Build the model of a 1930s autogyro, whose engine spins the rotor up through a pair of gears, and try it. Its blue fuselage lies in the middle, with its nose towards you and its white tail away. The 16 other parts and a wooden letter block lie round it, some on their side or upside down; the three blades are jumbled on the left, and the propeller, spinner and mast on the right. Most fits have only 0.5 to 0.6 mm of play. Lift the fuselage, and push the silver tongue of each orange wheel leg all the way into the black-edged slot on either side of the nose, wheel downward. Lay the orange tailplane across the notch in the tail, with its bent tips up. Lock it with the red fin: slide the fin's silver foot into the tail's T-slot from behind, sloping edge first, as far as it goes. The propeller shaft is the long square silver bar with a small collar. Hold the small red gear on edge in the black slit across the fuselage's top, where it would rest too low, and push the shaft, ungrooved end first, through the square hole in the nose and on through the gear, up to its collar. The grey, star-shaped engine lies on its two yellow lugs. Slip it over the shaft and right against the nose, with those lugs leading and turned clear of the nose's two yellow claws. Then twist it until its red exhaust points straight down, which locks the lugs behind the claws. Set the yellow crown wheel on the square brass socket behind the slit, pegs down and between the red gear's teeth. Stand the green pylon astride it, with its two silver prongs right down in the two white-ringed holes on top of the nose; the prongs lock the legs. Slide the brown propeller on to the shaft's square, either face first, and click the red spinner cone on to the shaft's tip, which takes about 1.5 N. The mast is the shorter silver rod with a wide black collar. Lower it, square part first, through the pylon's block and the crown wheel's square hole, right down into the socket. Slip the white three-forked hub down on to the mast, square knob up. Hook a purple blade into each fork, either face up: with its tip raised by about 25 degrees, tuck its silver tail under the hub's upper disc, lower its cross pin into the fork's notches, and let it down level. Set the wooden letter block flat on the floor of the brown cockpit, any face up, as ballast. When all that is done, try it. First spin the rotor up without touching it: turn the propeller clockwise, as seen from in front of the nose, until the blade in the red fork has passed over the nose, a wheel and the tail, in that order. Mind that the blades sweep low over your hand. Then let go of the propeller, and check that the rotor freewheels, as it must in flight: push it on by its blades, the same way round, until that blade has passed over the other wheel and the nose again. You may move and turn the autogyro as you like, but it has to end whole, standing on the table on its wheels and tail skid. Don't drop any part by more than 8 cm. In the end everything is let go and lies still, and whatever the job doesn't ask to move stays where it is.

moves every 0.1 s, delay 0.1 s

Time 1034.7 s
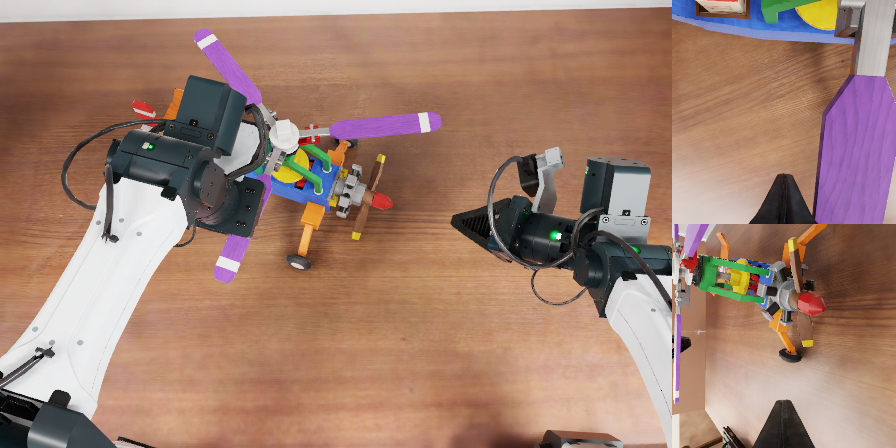C569 R538685322422550538554584501000 L468687324505597524597501474000

L506464491502503499500
L506452499505502498500
L504462501505502498500
L505477500505502498500
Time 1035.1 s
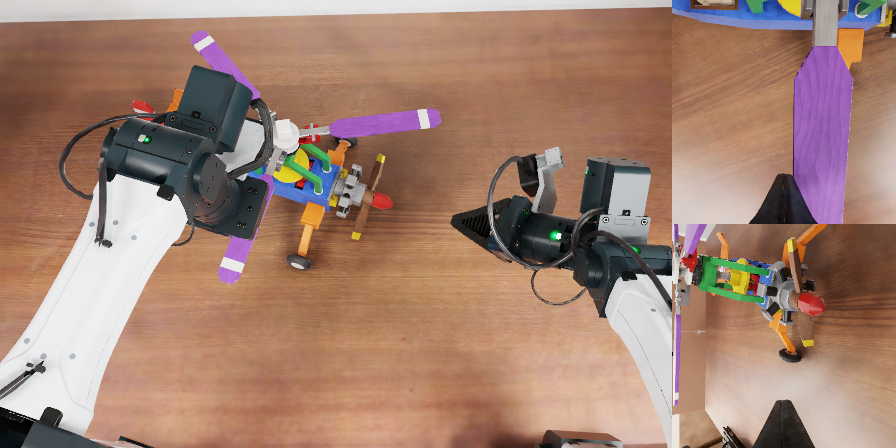C569 R538685322422550538554584501000 L469679322505597523596501472000

L504489497502502499500
L503491496
L503491496
L504491497
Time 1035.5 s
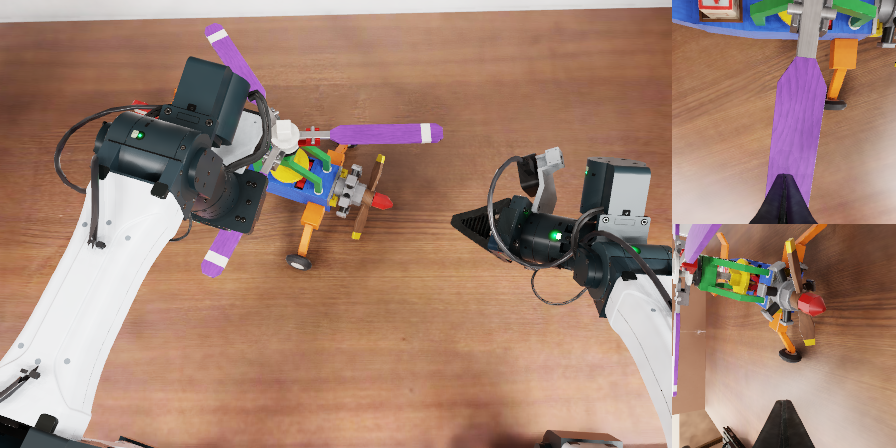C569 R538685322422550538554584501000 L470677322506597524596501472000

L503491498
L502492498
L500494499
L500496499
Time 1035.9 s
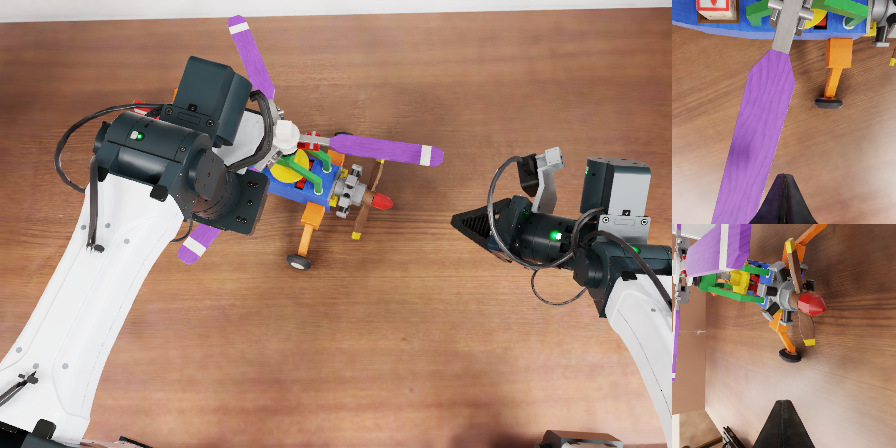C569 R538685322422550538554584501000 L470675322506597525596501471000

hold
hold
hold
hold
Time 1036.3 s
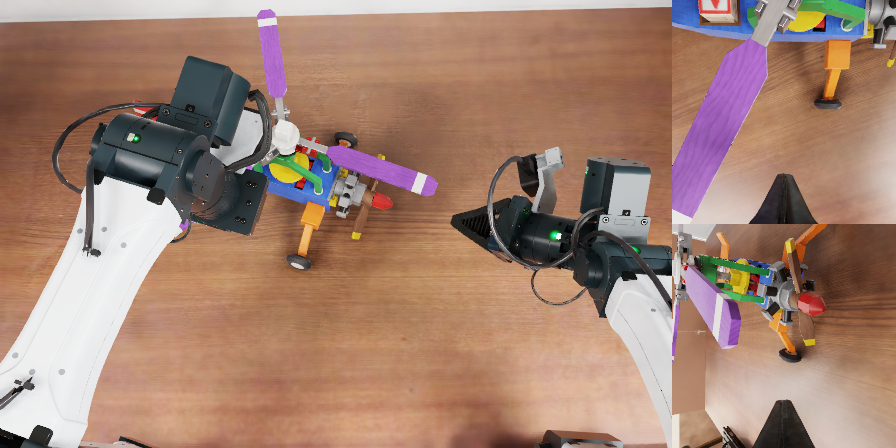C569 R538685322422550538554584501000 L470674321506597525596501471000

hold
hold
hold
hold
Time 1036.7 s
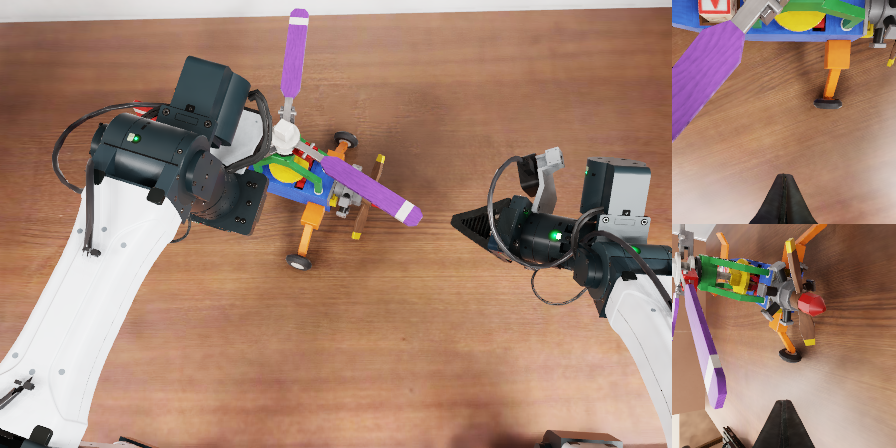C569 R538685322422550538554584501000 L470674321506597525596501471000

hold
hold
hold
hold
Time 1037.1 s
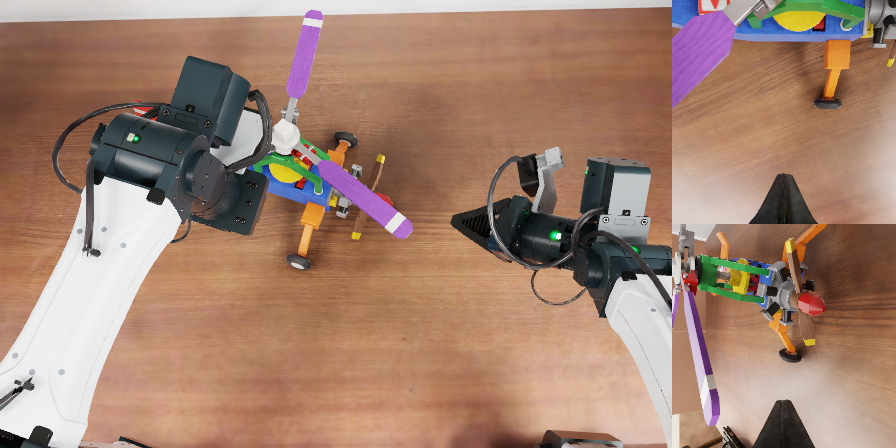C569 R538685322422550538554584501000 L470674321506597525596501471000

hold
L494490516500497500500
L487479532500494500500
L484486545501492500500
L482504542499491500500
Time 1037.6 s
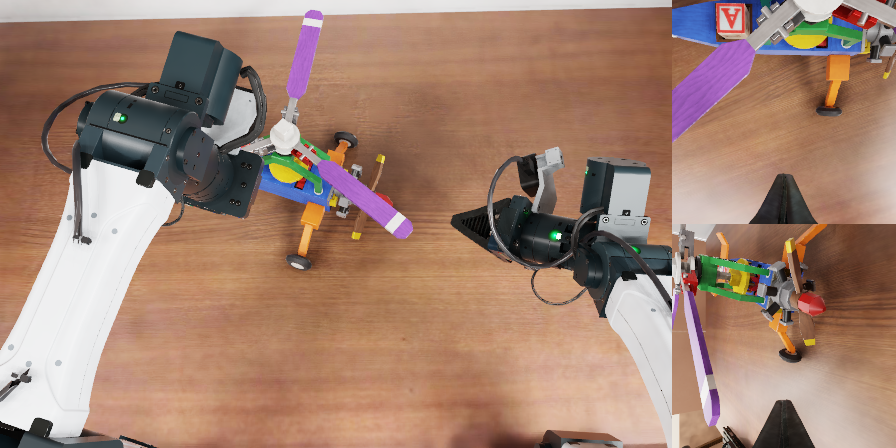C569 R538685322422550538554584501000 L468666329506595529597501475000

L485515533496493501500
L487514526497494501500
L490515522497495500500
L490516518498495500500
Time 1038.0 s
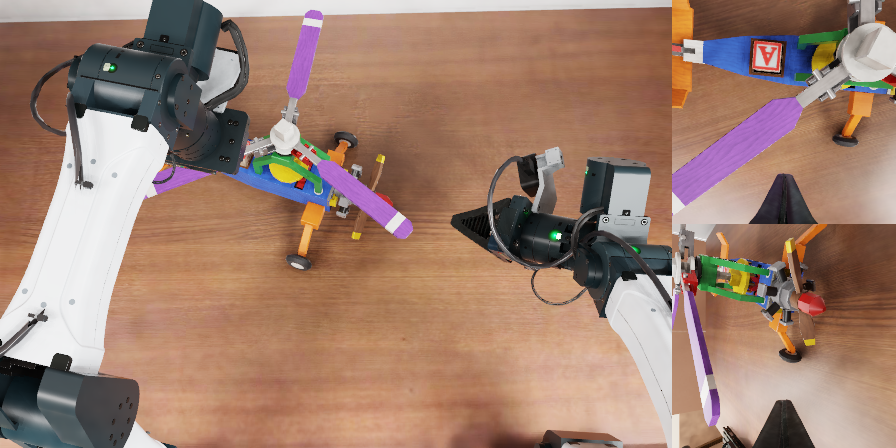C569 R538685322422550538554584501000 L465668337504596528598501480000

L492517516498496500500
L493516515498496500500
L493516513498496500500
L493516514498496500500
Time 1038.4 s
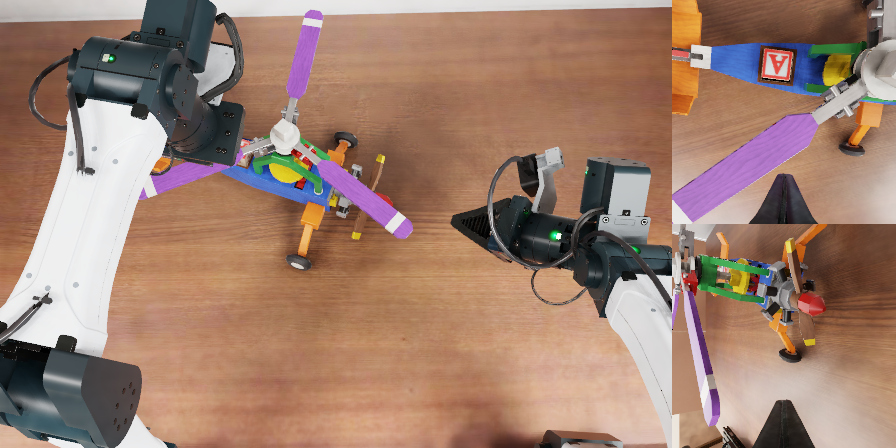C569 R538685322422550538554584501000 L463671340504596528598501482000

L493516514498496500500
L493517514498496500500
L494514513498497500500
L495512510498497500500
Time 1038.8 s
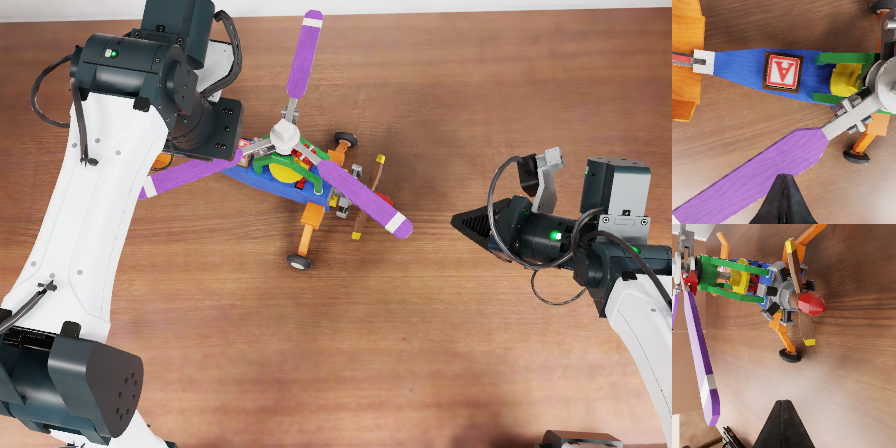C569 R538685322422550538554584501000 L462672341503596527599501483000

L496510508498497500500
L496510507498497500500
L496510507498497500500
L496511507498497500500
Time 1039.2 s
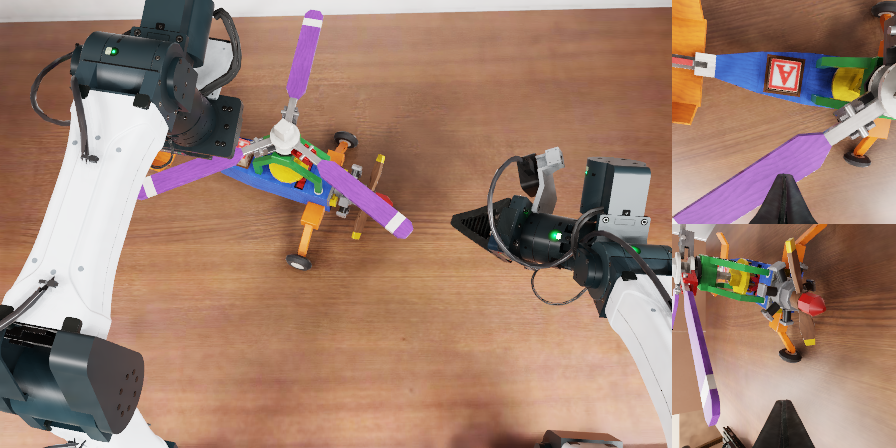C569 R538685322422550538554584501000 L462673342503596528599501484000

L496509505
L497505503
L499502502
hold
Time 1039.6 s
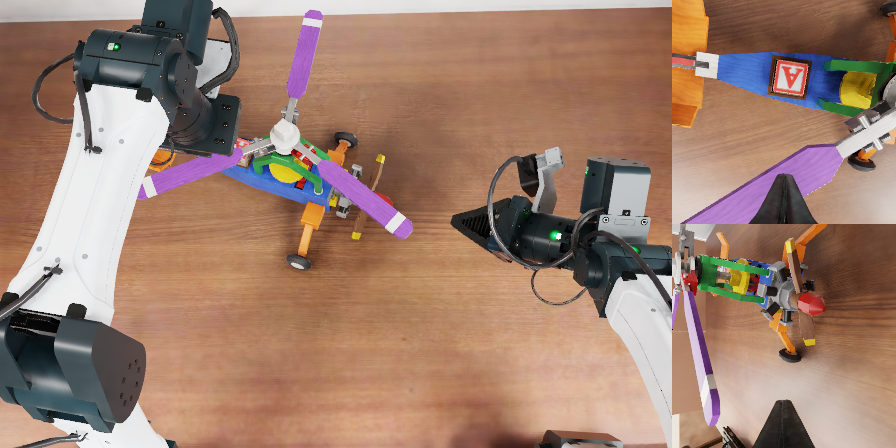C569 R538685322422550538554584501000 L461675344503597526599501485000

hold
hold
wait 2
L488490504500497500500
L477479508500494500500
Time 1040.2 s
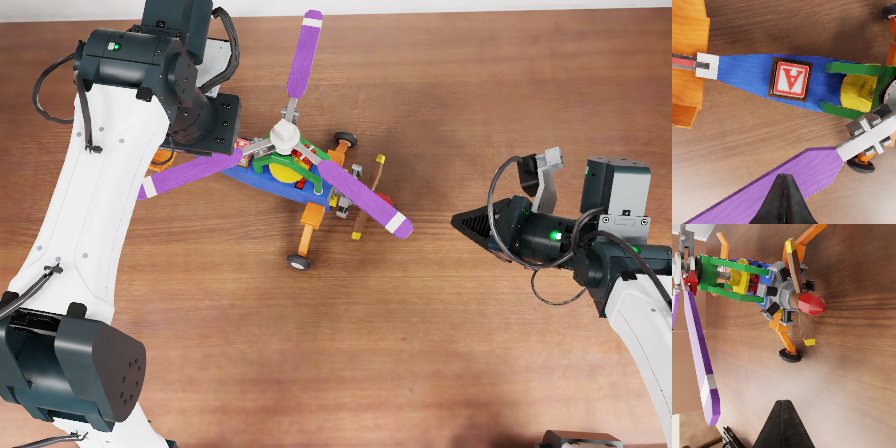C569 R538685322422550538554584501000 L461675344502597526599501487000

L474494509501493500500
L479515508501495500500
L489530501
L495533493496499501500
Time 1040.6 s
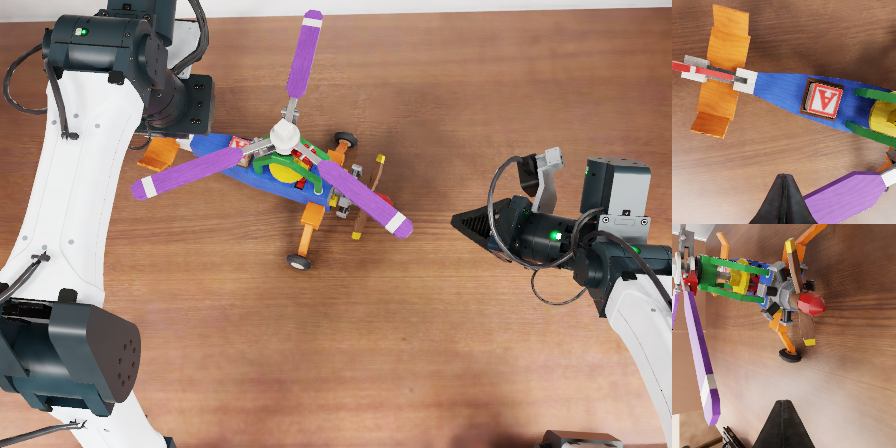C569 R538685322422550538554584501000 L453675349501596529600501494000

L499527489
L501522485499501500500
L503510475500502500500
L505498469501503500500
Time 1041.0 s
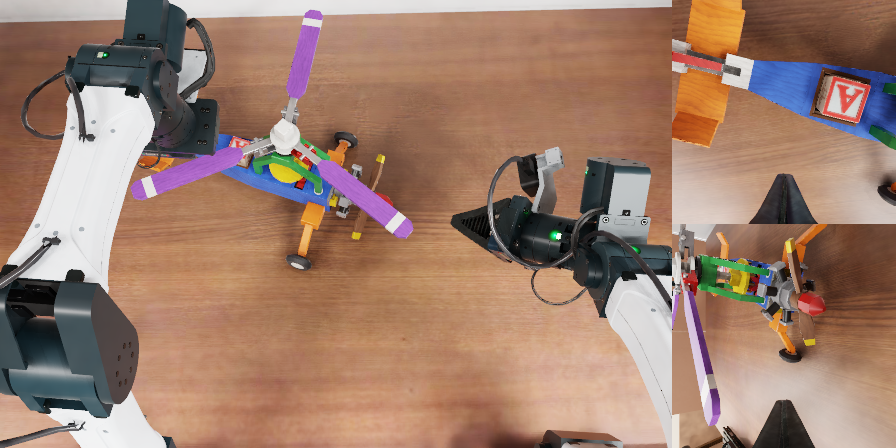C569 R538685322422550538554584501000 L453687347500597524600501495000

L510490464502505500500
L514490463503506500500
L520493463502508500500
L521495464501509500500
